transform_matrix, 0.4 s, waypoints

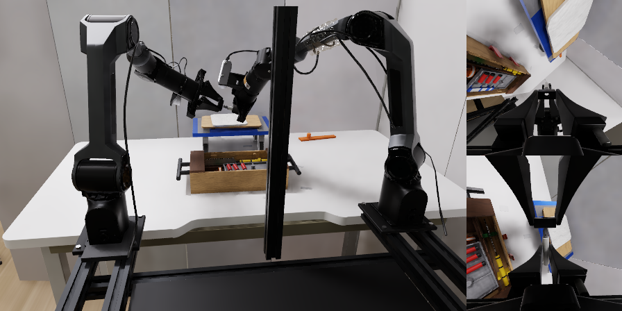R 387 4 184, 66 26 -71, 75 -24 61, 10. L 391 61 201, 15 -84 -52, 75 -25 62, 31. Camera -617 126 475, 91 -10 -40, -11 -99 0
right matrix: 0.008 0.755 0.656 0.387 0.935 -0.238 0.263 0.004 0.355 0.611 -0.708 0.184; gripper: 0.010
left matrix: 0.646 0.748 0.150 0.391 0.481 -0.246 -0.841 0.061 -0.593 0.616 -0.519 0.201; gripper: 0.031

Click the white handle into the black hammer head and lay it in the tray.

right matrix: 0.009 0.754 0.657 0.387 0.935 -0.239 0.261 0.004 0.354 0.612 -0.707 0.184; gripper: 0.000
left matrix: 0.637 0.756 0.150 0.390 0.485 -0.242 -0.840 0.049 -0.599 0.608 -0.521 0.196; gripper: 0.000
